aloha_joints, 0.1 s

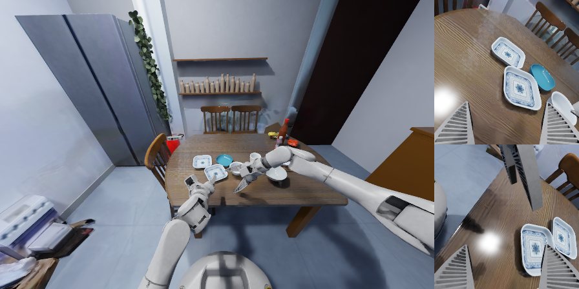R joints -20 -53 -44 -102 -8 4 57, 527 -50 111, 22 62 -76, 78 35 51, 119. L joints 72 4 19 -132 -52 27 53, 512 94 111, 80 -3 -59, 35 -78 51, 119. Base. Camera 51 27 689, 83 0 -56, -1 -100 -2
[1.263, 0.074, 0.334, -2.298, -0.915, 0.467, 0.927, 0.99, -0.349, -0.930, -0.770, -1.788, -0.145, 0.071, 0.992, 0.99, 0.000, 0.000, 0.000]

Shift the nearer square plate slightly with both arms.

[1.263, 0.074, 0.333, -2.298, -0.915, 0.467, 0.926, 0.99, -0.349, -0.930, -0.770, -1.788, -0.145, 0.071, 0.992, 0.99, 0.010, 0.000, 0.000]
